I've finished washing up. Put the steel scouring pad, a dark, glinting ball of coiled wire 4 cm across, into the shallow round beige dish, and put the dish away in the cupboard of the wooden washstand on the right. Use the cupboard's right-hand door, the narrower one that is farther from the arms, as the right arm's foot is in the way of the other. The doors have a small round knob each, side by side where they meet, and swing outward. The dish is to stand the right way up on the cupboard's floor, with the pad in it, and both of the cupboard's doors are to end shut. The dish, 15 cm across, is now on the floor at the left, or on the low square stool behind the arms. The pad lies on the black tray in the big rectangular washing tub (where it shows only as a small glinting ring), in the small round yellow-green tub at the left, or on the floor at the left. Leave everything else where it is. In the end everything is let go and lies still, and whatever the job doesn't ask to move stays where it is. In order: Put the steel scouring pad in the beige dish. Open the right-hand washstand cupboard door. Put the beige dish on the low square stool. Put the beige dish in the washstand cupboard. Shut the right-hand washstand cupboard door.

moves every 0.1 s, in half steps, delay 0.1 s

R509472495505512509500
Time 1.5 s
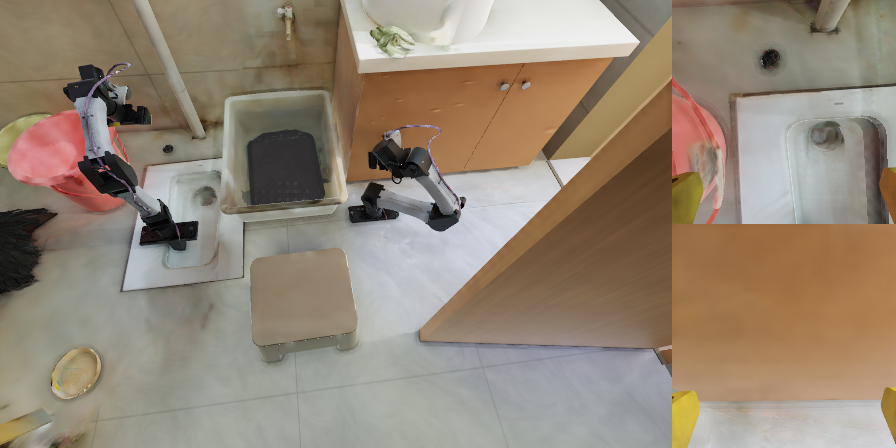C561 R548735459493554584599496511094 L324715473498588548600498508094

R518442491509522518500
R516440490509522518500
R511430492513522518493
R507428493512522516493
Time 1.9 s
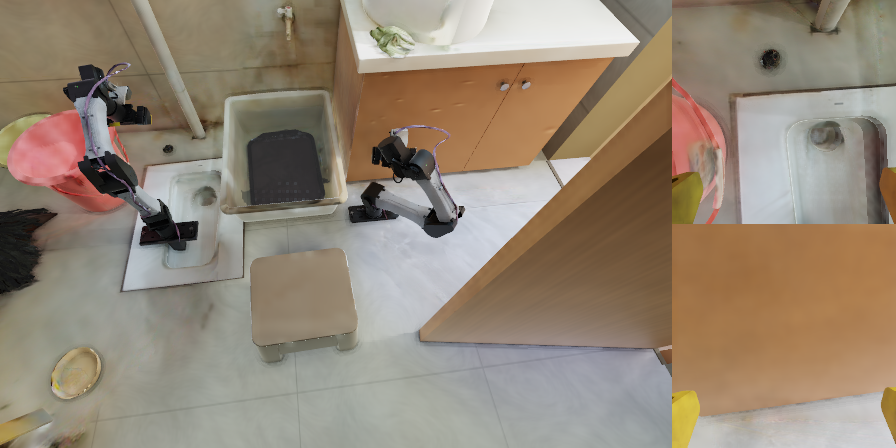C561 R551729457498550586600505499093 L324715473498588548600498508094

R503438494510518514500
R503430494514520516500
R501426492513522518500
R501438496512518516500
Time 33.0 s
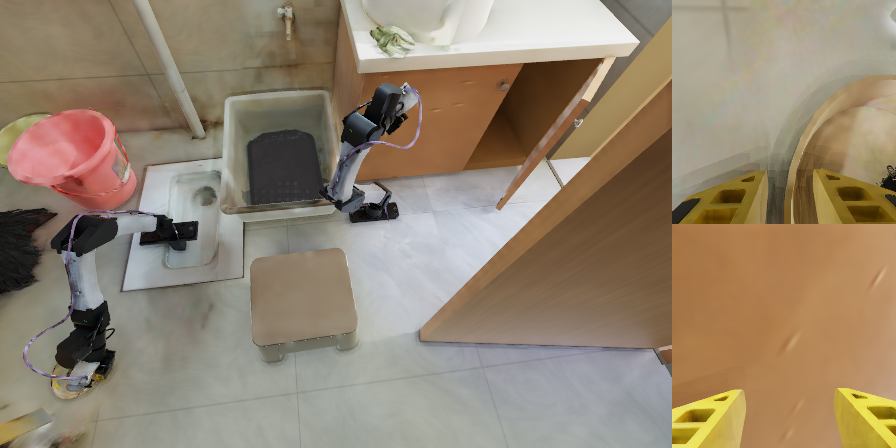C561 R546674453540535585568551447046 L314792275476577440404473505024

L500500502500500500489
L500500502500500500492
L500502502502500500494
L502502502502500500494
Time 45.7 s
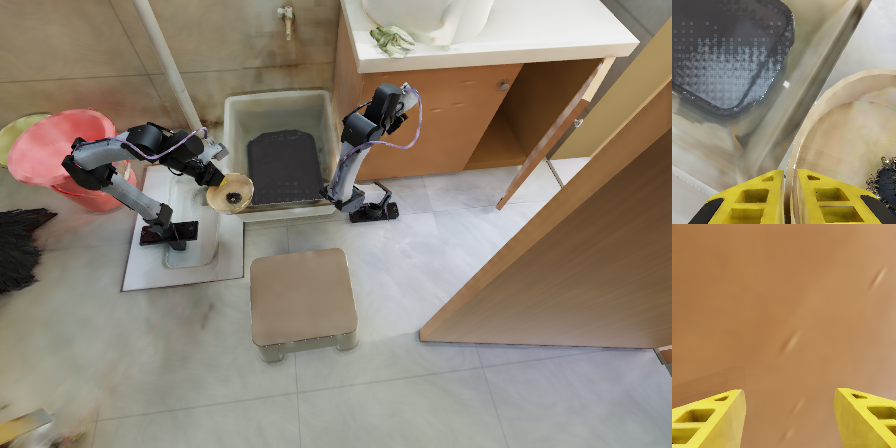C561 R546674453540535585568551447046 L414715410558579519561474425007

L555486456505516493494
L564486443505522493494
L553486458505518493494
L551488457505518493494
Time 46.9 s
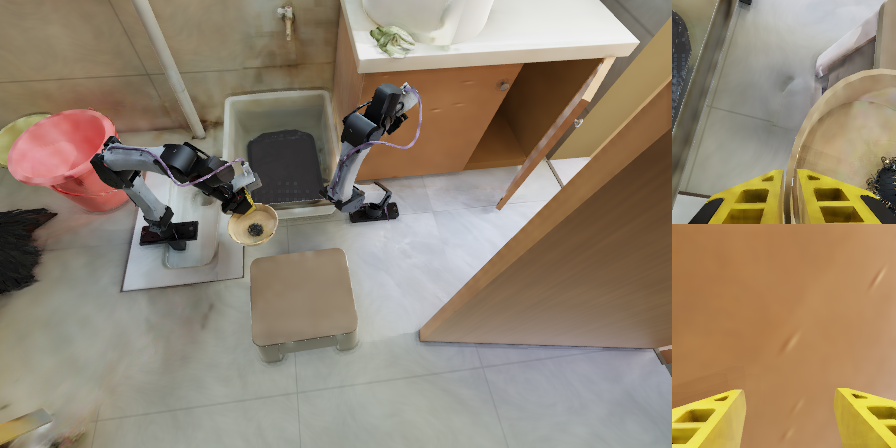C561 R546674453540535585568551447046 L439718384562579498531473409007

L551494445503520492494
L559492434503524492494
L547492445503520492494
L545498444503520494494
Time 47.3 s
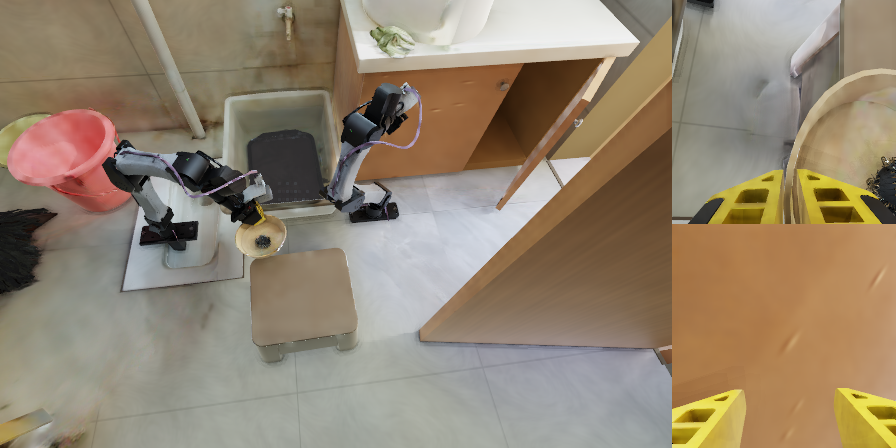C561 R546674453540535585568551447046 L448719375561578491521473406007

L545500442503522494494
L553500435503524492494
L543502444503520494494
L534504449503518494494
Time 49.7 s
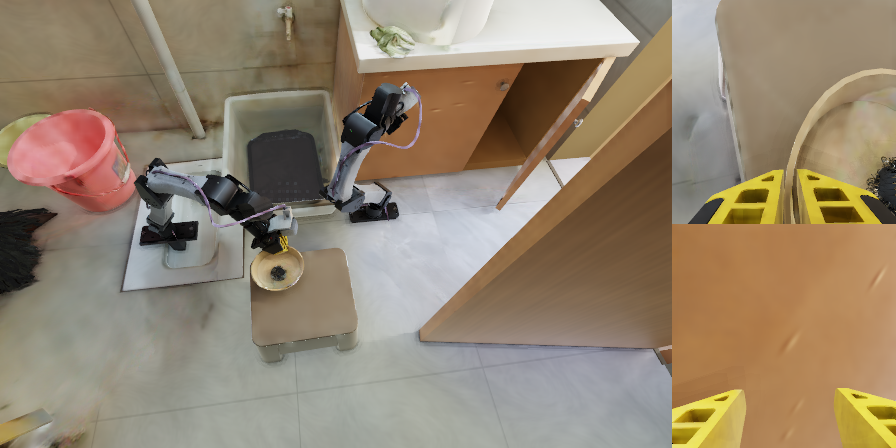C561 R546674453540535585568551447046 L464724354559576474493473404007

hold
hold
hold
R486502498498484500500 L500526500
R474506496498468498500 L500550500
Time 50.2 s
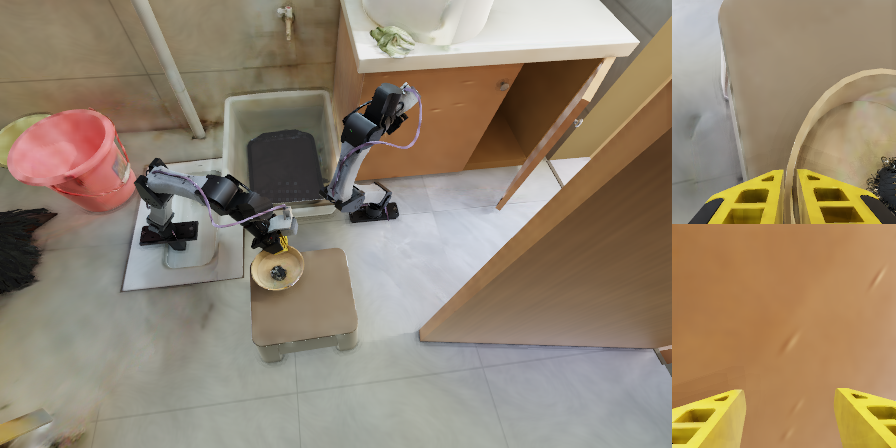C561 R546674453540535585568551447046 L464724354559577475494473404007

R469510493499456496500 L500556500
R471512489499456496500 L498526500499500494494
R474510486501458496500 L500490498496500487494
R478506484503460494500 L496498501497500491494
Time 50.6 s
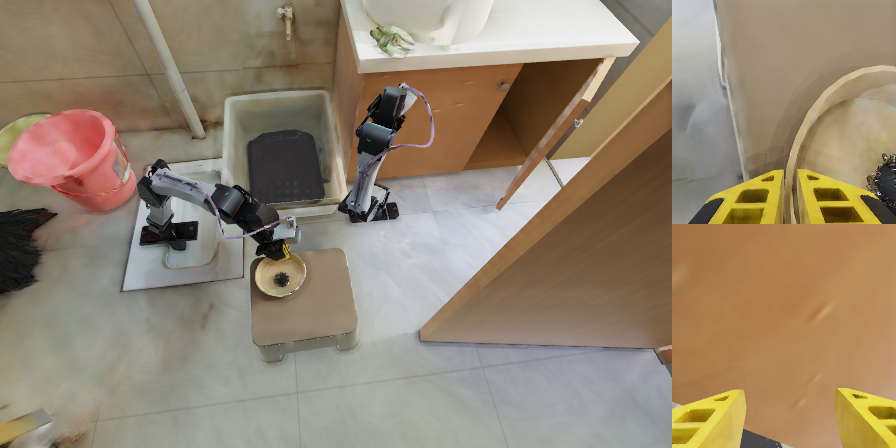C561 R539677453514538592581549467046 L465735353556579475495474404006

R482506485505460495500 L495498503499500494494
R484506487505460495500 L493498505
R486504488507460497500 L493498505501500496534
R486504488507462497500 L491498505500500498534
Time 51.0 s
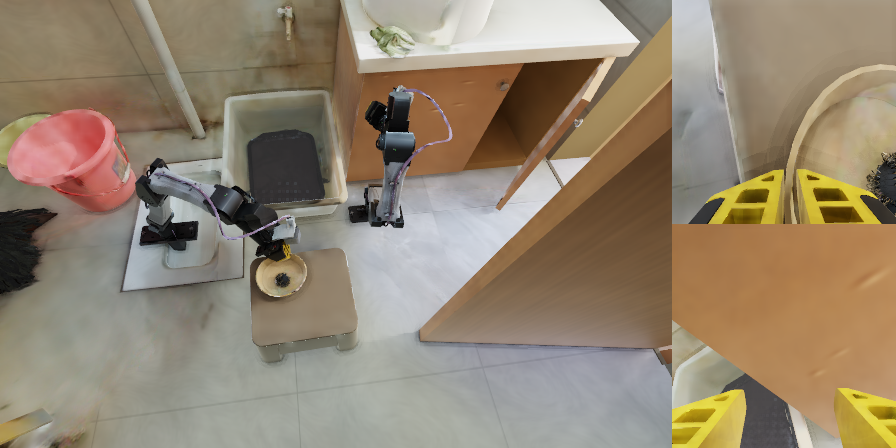C561 R534680451487539591588547492046 L465735353558577474494473404010

R488504488506462499500 L491496507502500498524
R487504490508462499500 L489494508
R487504490508460499500 L489476508
R487506490508460501500 L491456507
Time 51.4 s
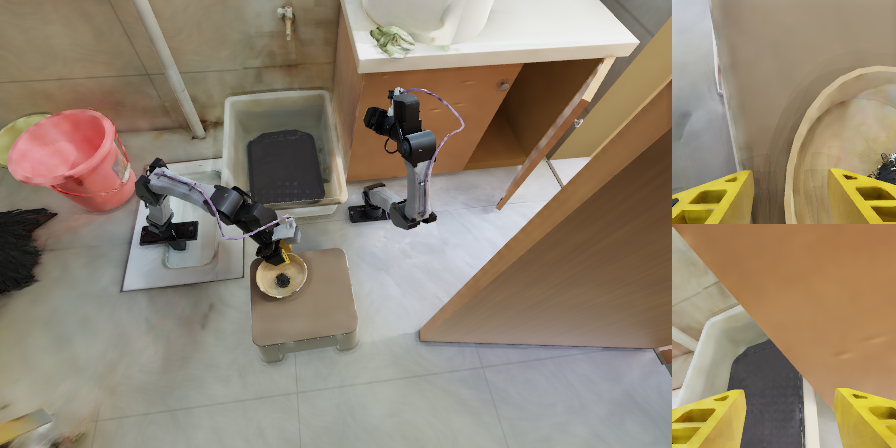C561 R530682449463540584588545517046 L465735353559576474493473404039

R487504490506460501500 L493436505
R487506492506462501500 L495424503
R485506492506462503500 L493448503503500507500
R483508491506462503500 L493490503508500515500
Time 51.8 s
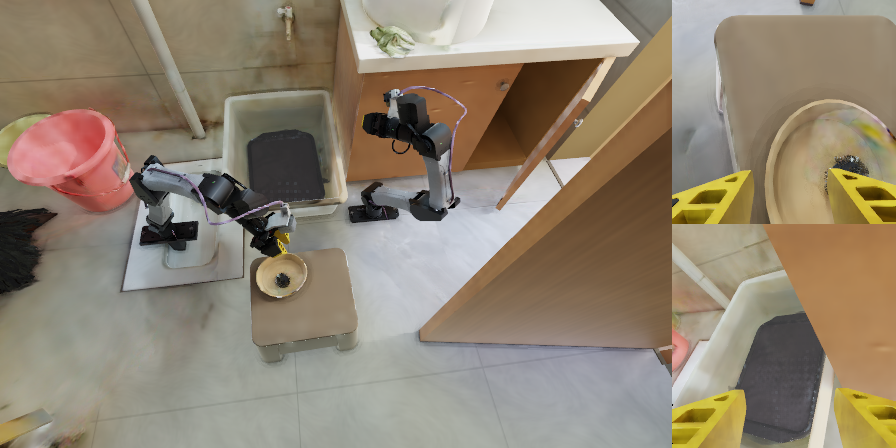C561 R526685447441541570580543542046 L465718353566570472491470405039

R483504491506464503500 L465536515513504522500
R483502491504470503500 L437552525517508523500
R485500494503476505500 L422550532517510519500
R481502491503474505500 L414510535515512506500
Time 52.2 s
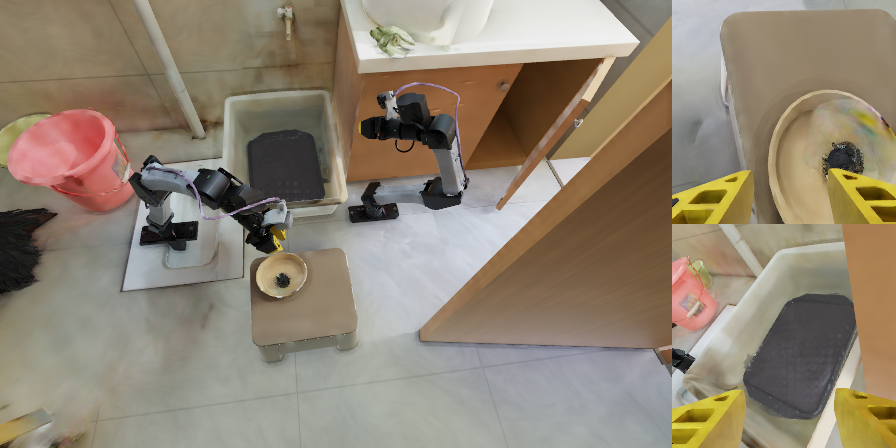C561 R521687444427542554568542560046 L460719355560575474491474404039

R474504486503470505500 L416480535511514496500
R478500486503474505500 L431480530509514493500
R468500483504472503500 L435488526511514494500
R459502477504468503500 L435498526511514496500
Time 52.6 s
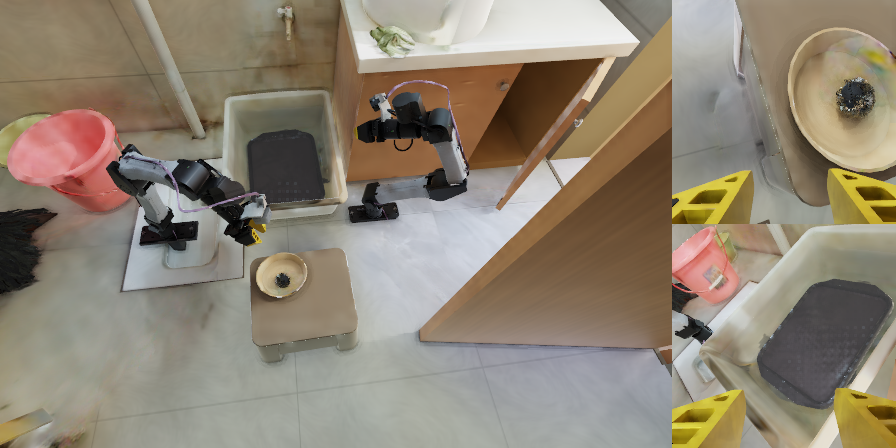C561 R517690441419543540557541572046 L446716361559576474485479403039

R463502480502472502500 L448508522510512500500
R448504470502468500500 L446504524510512498500
R437504462502462500500 L441500525510514498500
R440504466502468498500 L450508521510510502500
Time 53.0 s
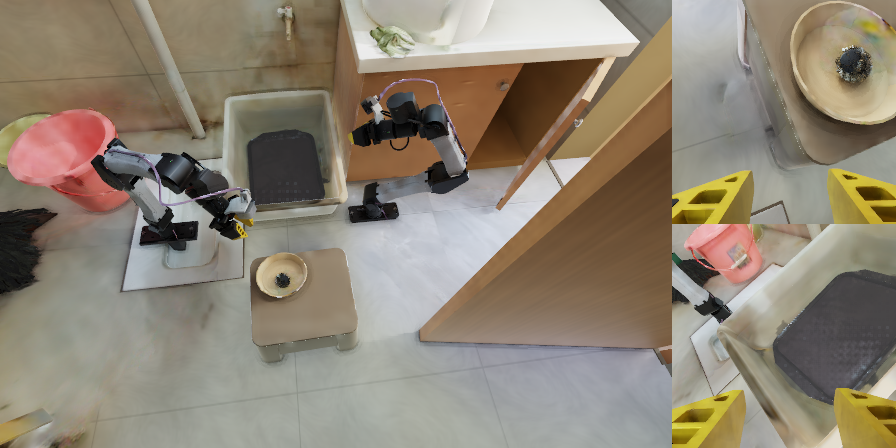C561 R511692438414544526545540580046 L436715365560576474479484404039

R431504461503464496500 L452504521510510500500
R426504458502462498500 L450508521510510502500
R432504459502464498500 L452516521511510506500
R429506452502460498500 L450512521511510506500
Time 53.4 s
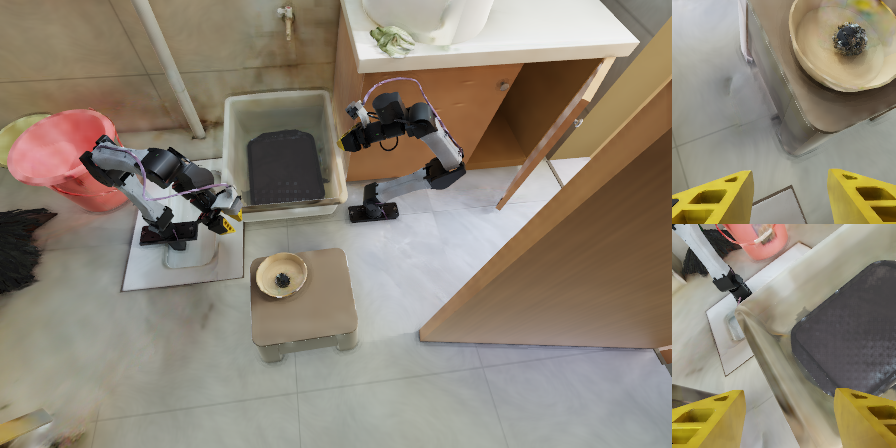C561 R502694432413548512533538587046 L428714368561574473473488404039

R425504446502456500500 L450512521511510506500
R435504451502460502500 L452518521511508508500
R434506443502460502500 L454518519511508508500
R435506435502460502500 L456516519509508507500
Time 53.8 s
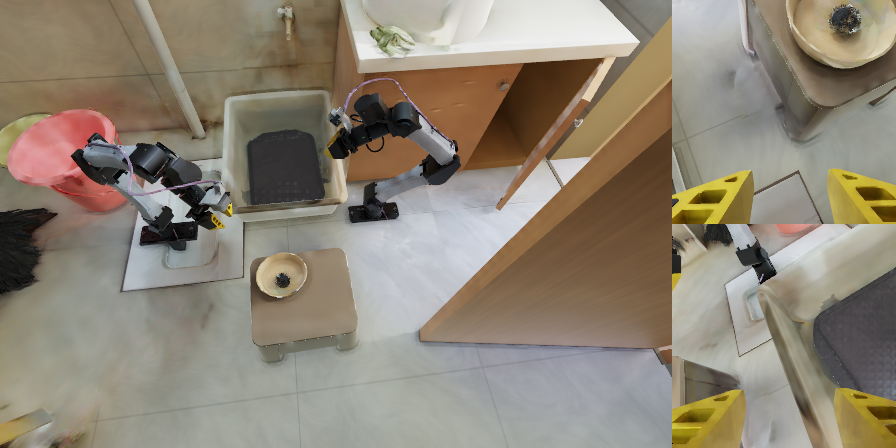C561 R491697426415552497519537591046 L421712371562574473469491405039

R440504434502460502500 L459520518509506507500
R440506434504464503500 L461520516509506507500
R442508430504466503500 L463518514509506509500
R445510423503464505500 L465518515509506509500
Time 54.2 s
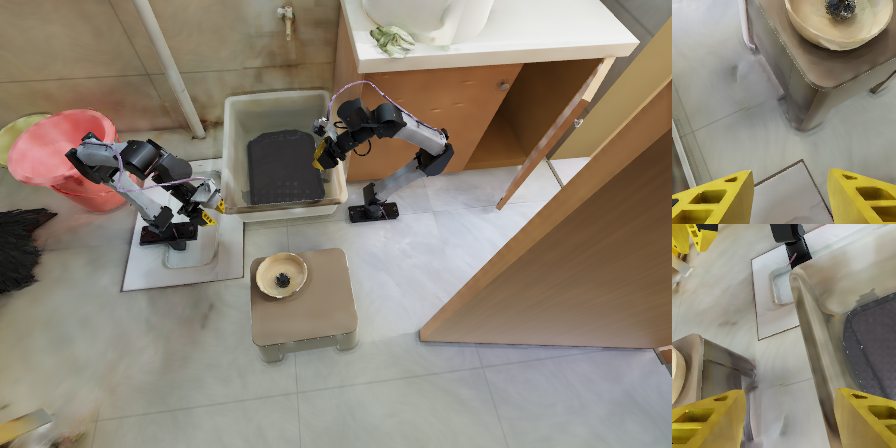C561 R482700416419555480501535594046 L415712373562574473466494406039

R447510423503468505500 L468518513509506509500
R449508423503472505500 L470520513509504509500
R452508420503472505500 L472520514509504509500
R464500446501482506500 L478520511507504509500
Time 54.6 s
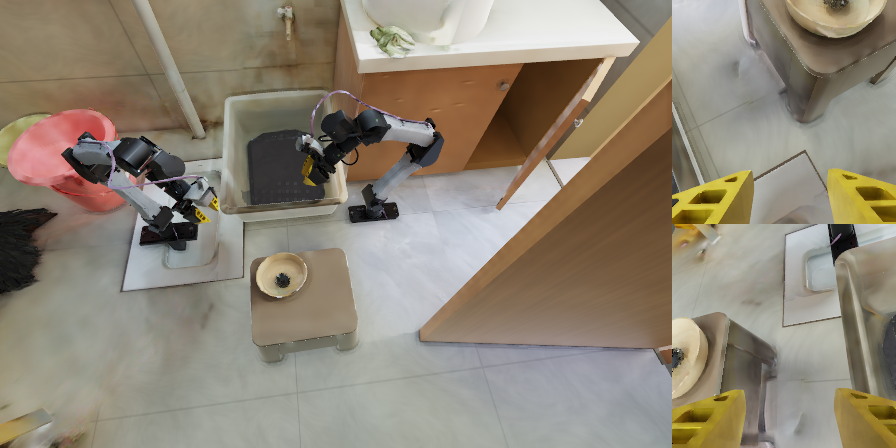C561 R476704404424557468486534593046 L412711375562574473464496407039

R468502448503482507500 L480520509507504509500
R467506440503482507500 L481520507507502509500
R467506424503476507500 L481520507507502509500
R471506441503482507500 L483520507506502511500
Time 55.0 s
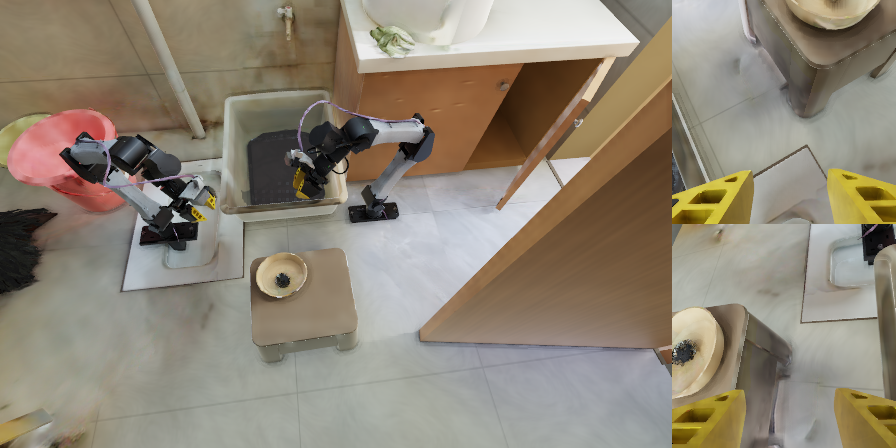C561 R470708392431559459474533591046 L409711376562574473463498407039

R471506443503484507500 L485520506506502511500
R471502437501482508500 L487520506504502511500
R470506422501480506500 L487518506505502509500
R473504441501484506500 L487516506505502509500
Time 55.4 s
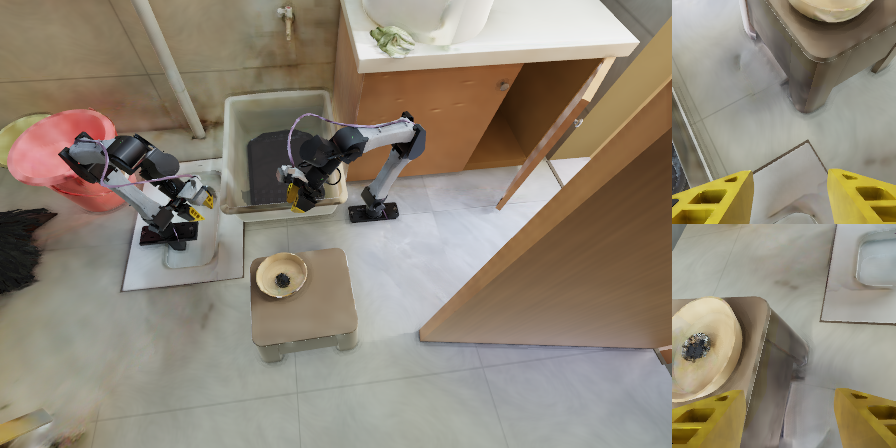C561 R466712381436561453465531588046 L407711377561574474462499408039

R473498439501484508500 L489518504505502509500
R474490433498482512500 L491520505505502509500
R472490421498480512500 L491520503505502509500
R474490435498484510500 L493518503503500509500
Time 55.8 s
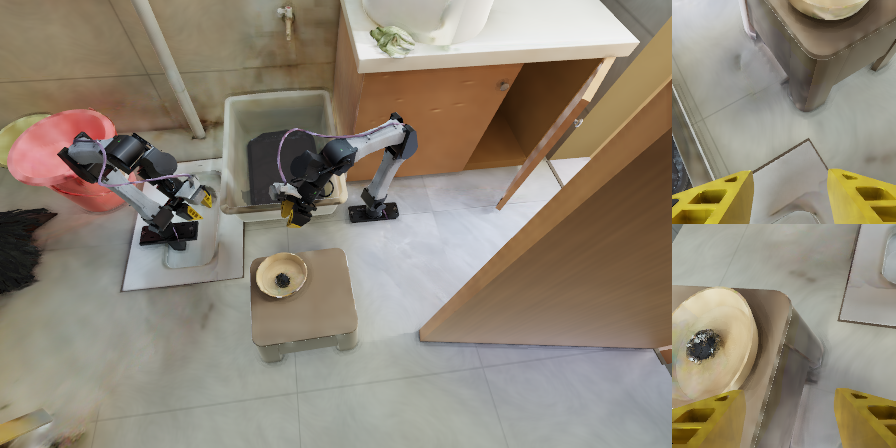C561 R463717371441563449458530586046 L406711377562574474461500408039

R476488446498486510500 L493518503502500510500
R481482453496488512500 L496518501502500510500
R485480453496488512500 L496518501502500510500
R486482457496490510500 L498516500503500509500
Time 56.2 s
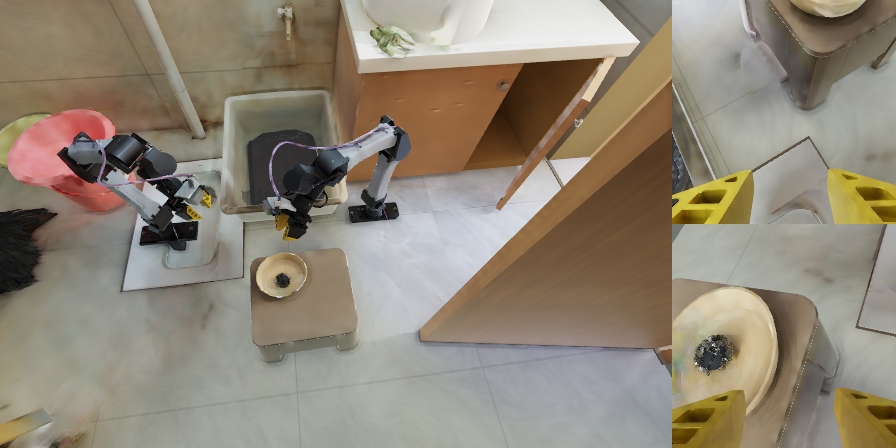C561 R460720363445564447452528583046 L405711377561575474461500408039

R485482465496490510500 L500514500503500507500
R486480472496492510500 L502510500
R488480474497492508500 L500506500
R490480472495492507500
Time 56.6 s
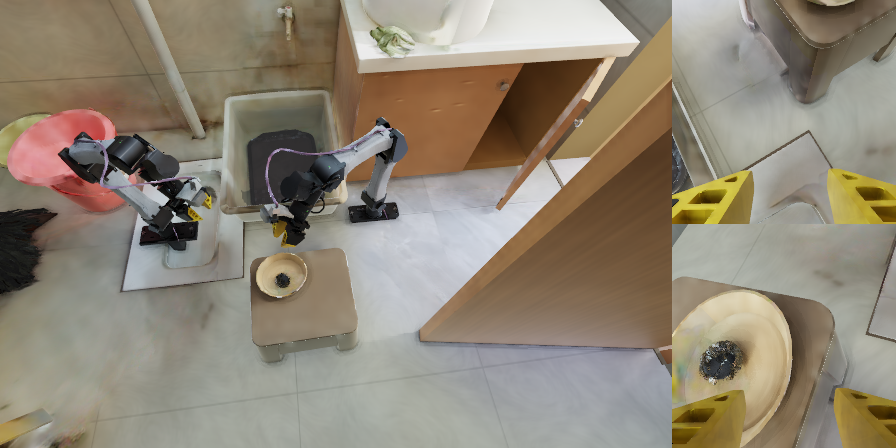C561 R459721358446564445449527582046 L405713378559577475461500408039

R490482472495492507500
R492484472495492507500
R494482477495492505500
R495480483495494505500
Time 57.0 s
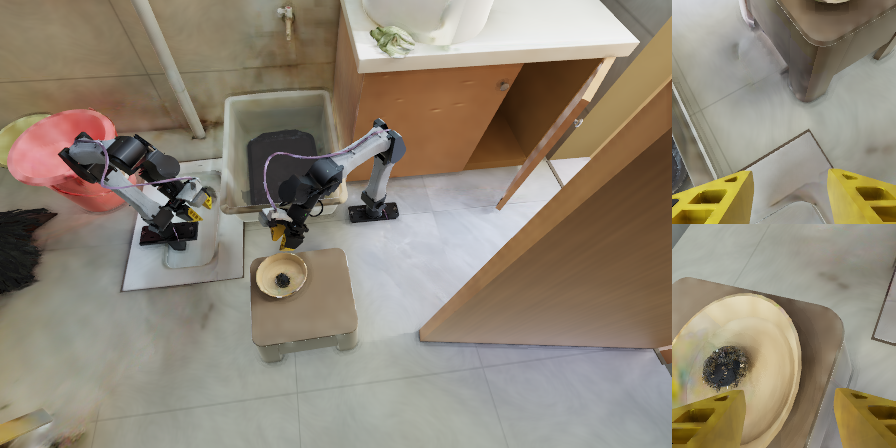C561 R458722356447564444448527581046 L405713378558577475461500408039

R496478487495496505500
R498476490495496505500
R498476490495496505500
R498478490495496505500
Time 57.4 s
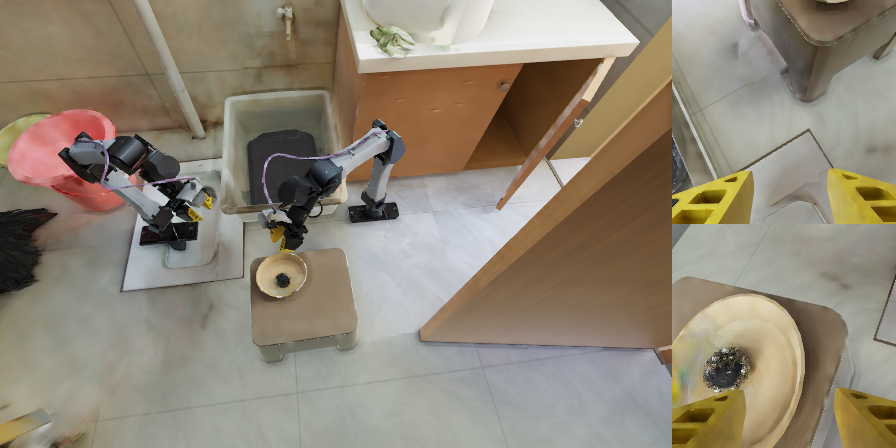C561 R458722355447563444447527581046 L405713378558577475461500408039

R500482490497496506500
R499492492
R501496496
hold
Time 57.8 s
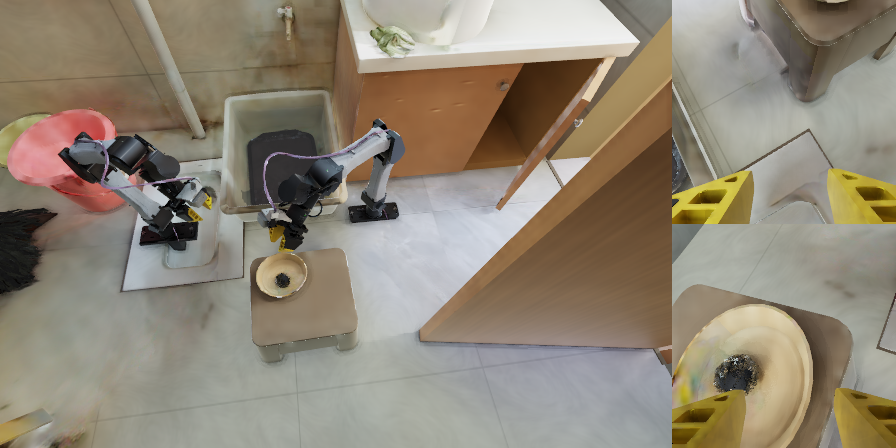C561 R458719354446561442445527579046 L405713378558577475461500408039

hold
hold
R478516488
R459532477
R448542472
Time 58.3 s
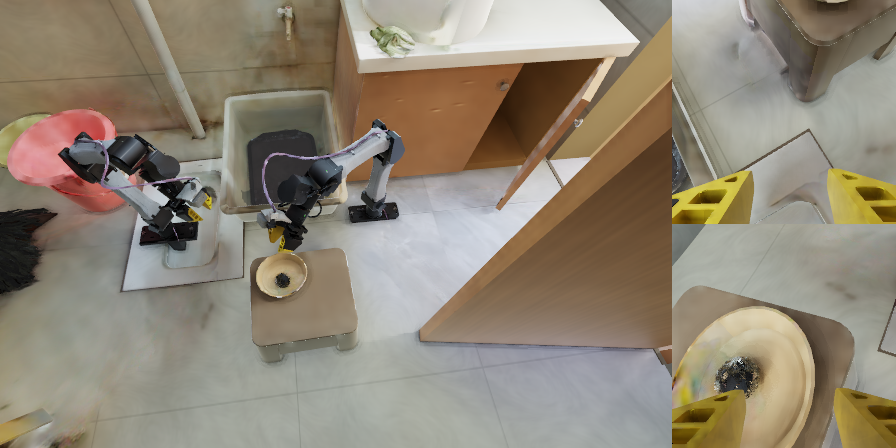C561 R456720352446561442445526579046 L405713378558577475461500408039

R457536477
R472526485
R481516493
R485518496
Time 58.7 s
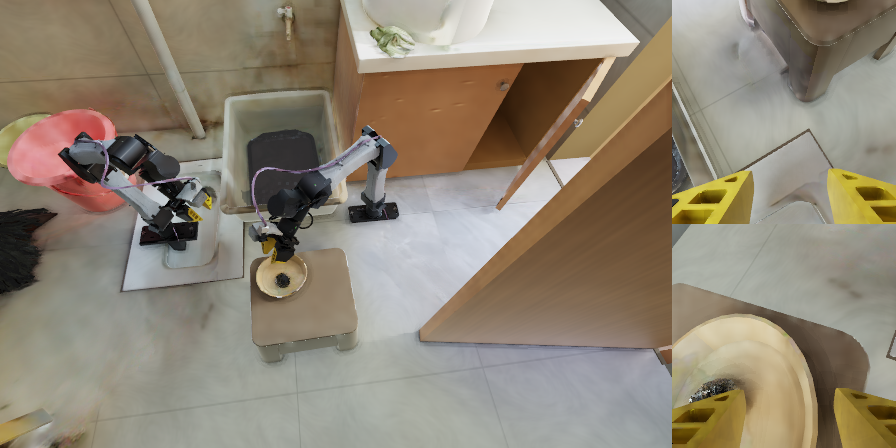C561 R451727348448562442444526579046 L405713378558577475461500408039

R488532498
R492544501
R494546501
R496542501
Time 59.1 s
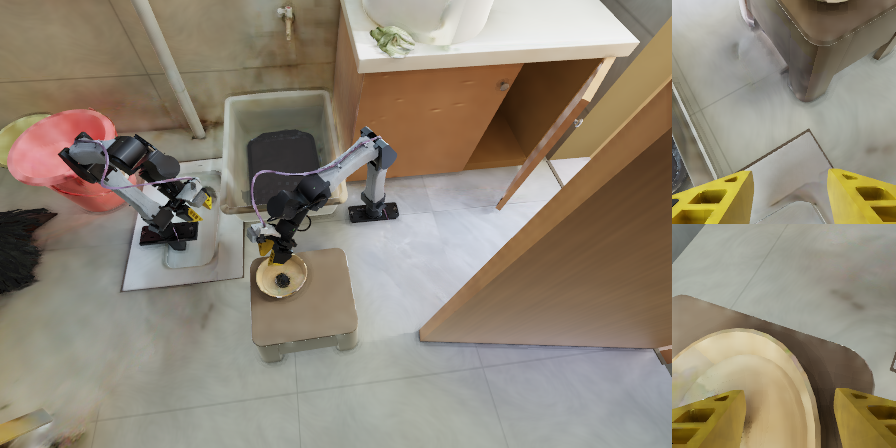C561 R449727346446559440443527578046 L405713378558577475461500408039

R496540501
R496540501
R497536504
R499532506503502494500
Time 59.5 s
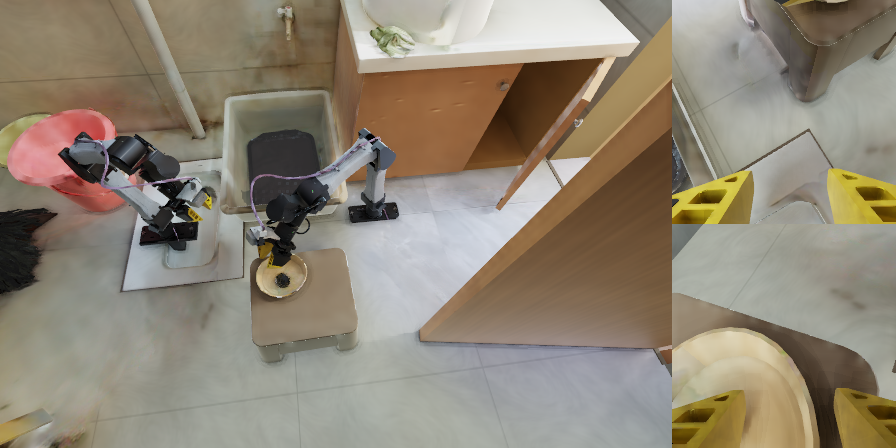C561 R448730345446559440443527578046 L405713378558577475461500408039

R501528506503502494500
R503526507503502494500
R503526507503502494500
R503526509503502494500
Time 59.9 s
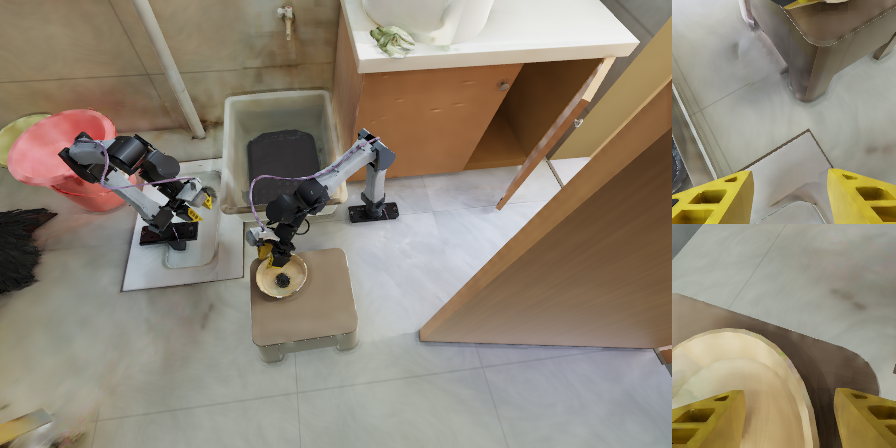C561 R448731345446559440443527578046 L405713378558577475461500408039

R503524507503502494500
R501514504
R499506504
R499502504
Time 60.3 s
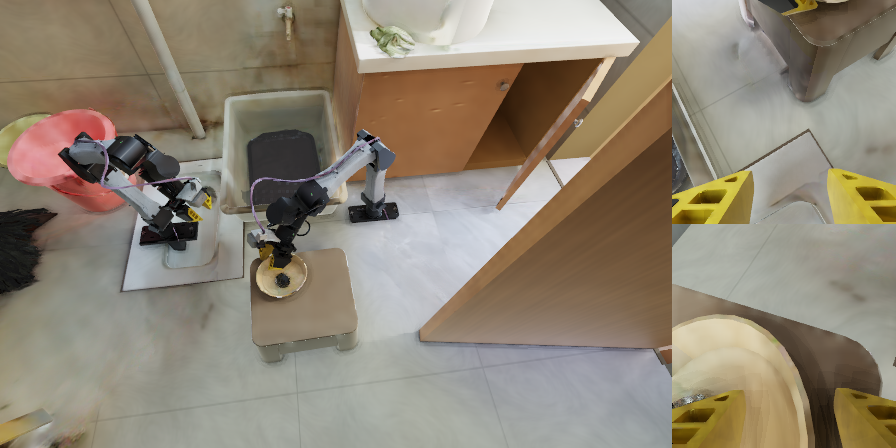C561 R449734346447561441444526578046 L405713378558577475461500408039

R499502504
hold
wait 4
R500500500500500500493
R500500500500500500493
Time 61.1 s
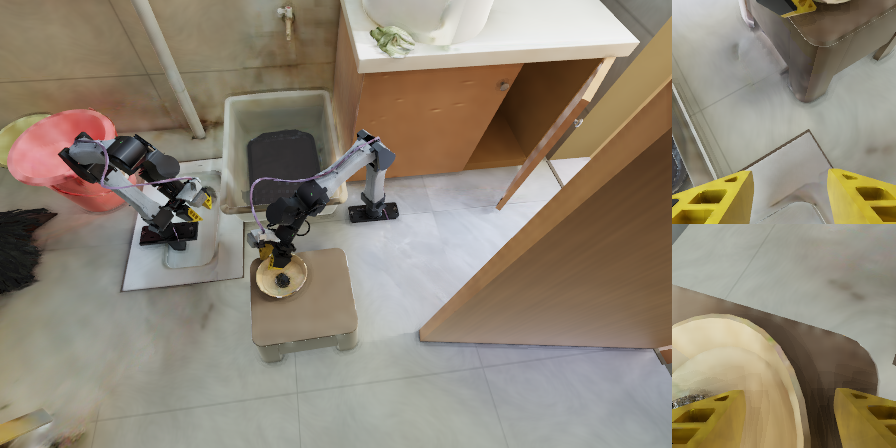C561 R448734346447561441444527579044 L405713378559577475461500408039

R500500500500500500486
R500500500500500500486
R500500500500500500486
R500500500500500500486
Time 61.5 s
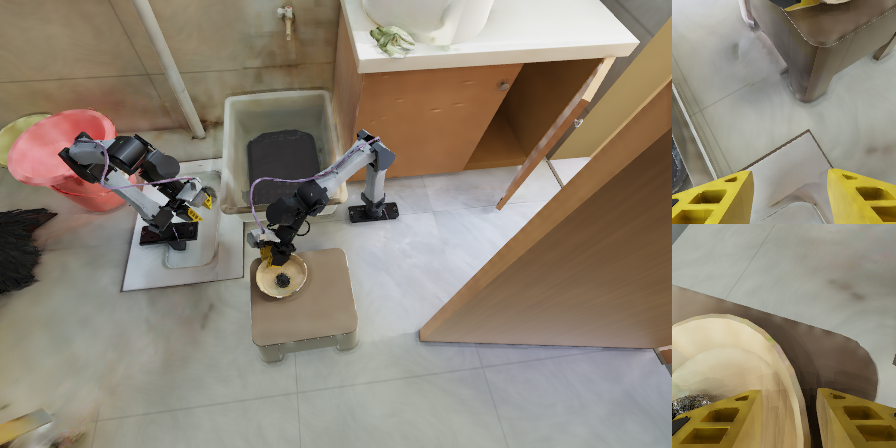C561 R448734346447561441444527579025 L405713378559577475461500408039

R500500500500500500487
R500500500500500500490
R500500500500500500492
R502500498500500500494
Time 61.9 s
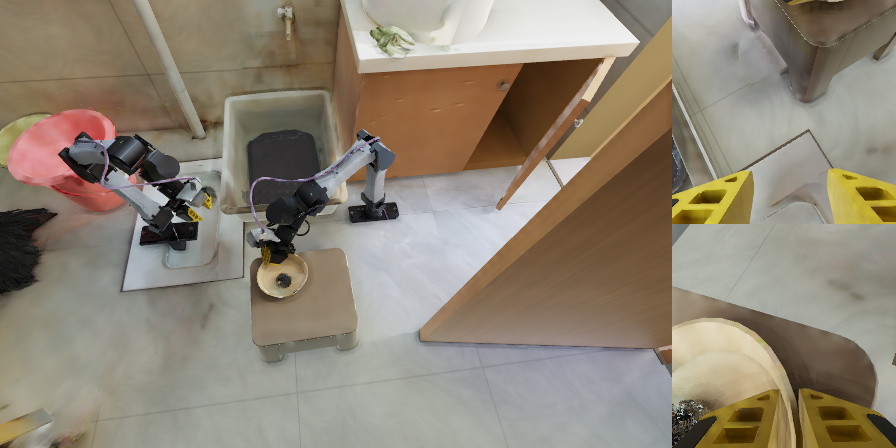C561 R448734346447561441445527579009 L405713378559577475461500408039

R502500498500500500495
R502500498500500500495
R503474505
R504450511
R511436536500506500493
R515424559500512502493
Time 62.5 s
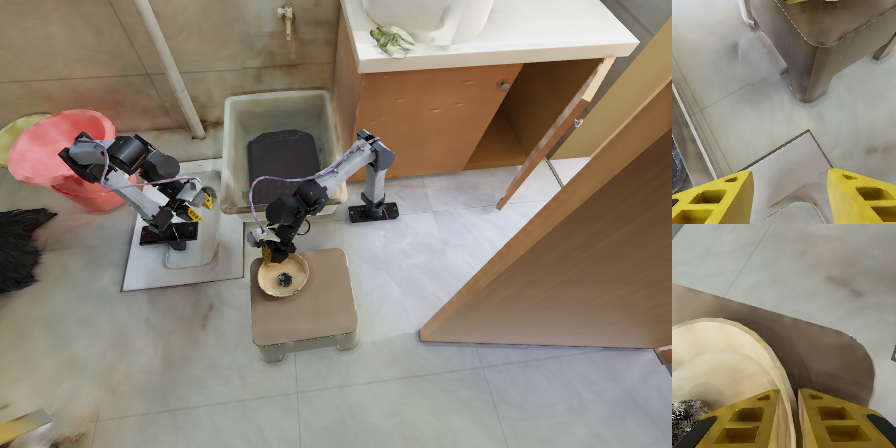C561 R449734347447562442445527579009 L405713378559577475461500408039

R512424554495512507493
R518422566494516511493
R521428572492516513493
R525440585492520511493
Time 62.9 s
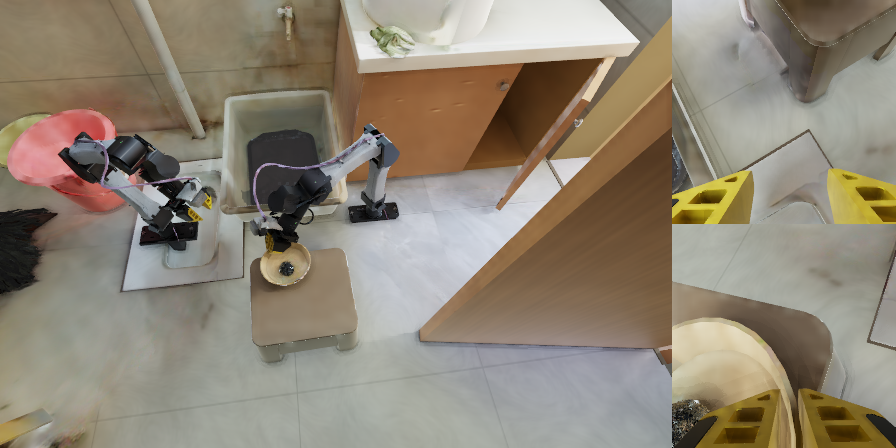C561 R451729356446565447450526583009 L405713378559577475461500408039

R516452565493516507493
R516456563493518509493
R518458566493518509493
R525462583493522507493
